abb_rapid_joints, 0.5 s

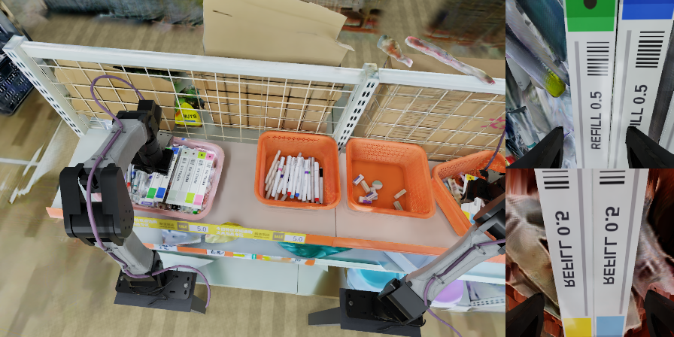R joints -44 135 111 -66 0 -26, 324 -625 37, -1 1 -100, -32 -95 0, 67. L joints 6 98 72 -63 -4 10, 301 356 105, 0 7 -100, -6 -100 -7, 43. Camera -85 47 909, 47 3 -88, 10 -99 2
T_ROB_R: MoveAbsJ [-44.2,135.1,110.8,-66.4,0.0,-25.6], vmax, fine, tool0;
T_ROB_R: g_MoveTo 67.1;
T_ROB_L: MoveAbsJ [6.4,97.6,71.5,-63.1,-4.3,9.6], vmax, fine, tool0;
T_ROB_L: g_MoveTo 43.0;

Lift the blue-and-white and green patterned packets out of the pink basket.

T_ROB_R: g_MoveTo 67.9;
T_ROB_L: MoveAbsJ [6.7,98.6,71.7,-63.2,-4.4,10.0], vmax, fine, tool0;
T_ROB_L: g_MoveTo 21.8;
